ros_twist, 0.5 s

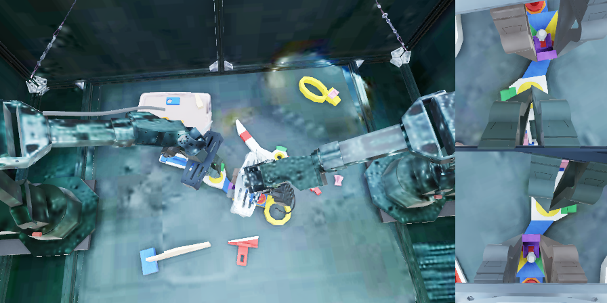R 26 2 47, 13 33 -93, 94 -35 1, 21. L 66 39 52, -17 -32 -93, -87 49 -1, 0. Camera -168 27 795, 37 -3 -93, -9 -100 -1

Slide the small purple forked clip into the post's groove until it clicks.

right_twist: {linear: {x: -0.010, y: -0.020, z: 0.000}, angular: {x: 0.00, y: 0.00, z: 0.00}}
right_gripper: {position: 0.010}
left_twist: {linear: {x: 0.000, y: 0.000, z: 0.000}, angular: {x: 0.00, y: 0.00, z: 0.00}}
left_gripper: {position: 0.000}
